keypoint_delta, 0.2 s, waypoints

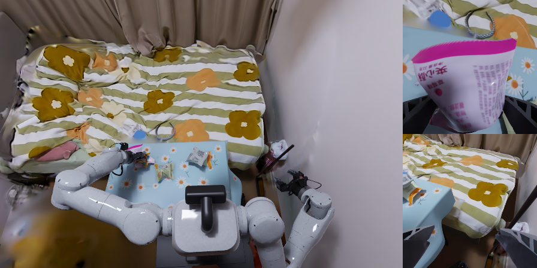R 432 1142 375, -33 58 74, 92 2 39, 79. L -358 1274 524, 21 89 41, 97 -25 6, 68. Camera 1383, 2 88 47, 100 -2 0

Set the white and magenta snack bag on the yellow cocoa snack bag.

L501500499511497501490502500
